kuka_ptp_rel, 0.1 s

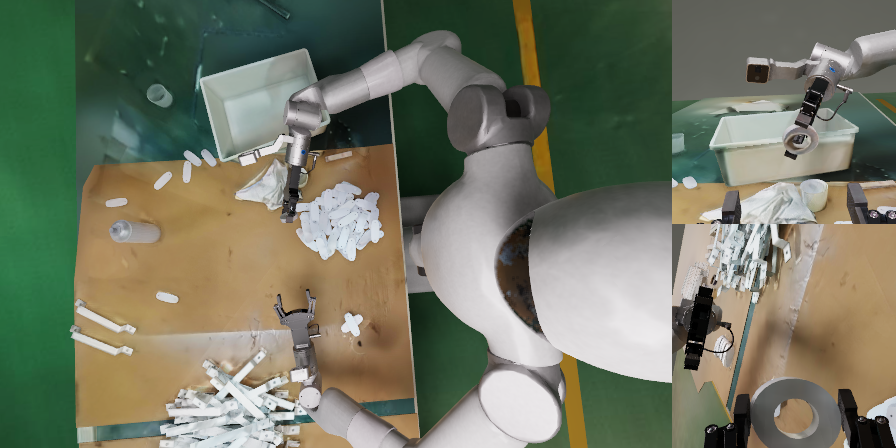R joints 11 51 -24 -93 93 52 24, 414 -123 197, 26 91 -33, 30 -41 -86, 56. L joints -53 44 98 -62 -95 -47 -73, 407 102 220, 10 -98 18, -100 -10 1, 69. Camera 287 -31 994, 0 -7 -100, -100 7 0

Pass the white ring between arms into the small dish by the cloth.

R: PTP_REL {A1 -0.20, A2 2.12, A3 -0.19, A4 -1.27, A5 -1.99, A6 -0.52, A7 -0.07}
R: GRIP(42.1)
L: PTP_REL {A1 0.03, A2 -0.12, A3 -0.03, A4 0.07, A5 -0.01, A6 0.01, A7 -0.05}
L: GRIP(70.6)
